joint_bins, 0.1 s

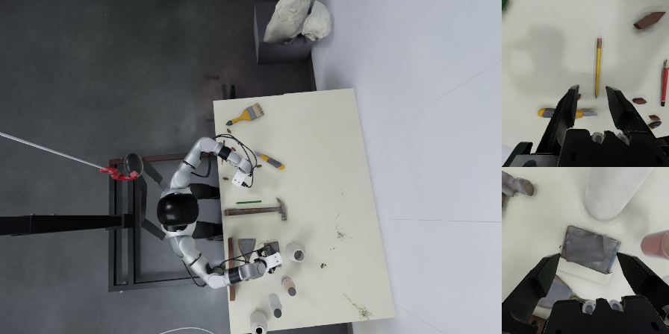R joints -70 -64 38 24 57 70 19, 368 -246 68, 46 15 -87, 31 -95 0, 81. L joints -89 69 -79 3 -1 -4 -77, 293 175 58, 2 2 -100, -77 64 0, 39. Camera 283 -45 1360, 3 18 -98, 99 -11 1

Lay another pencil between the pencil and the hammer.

128 128 128 128 128 128 128 254 126 131 124 127 125 129 129 117
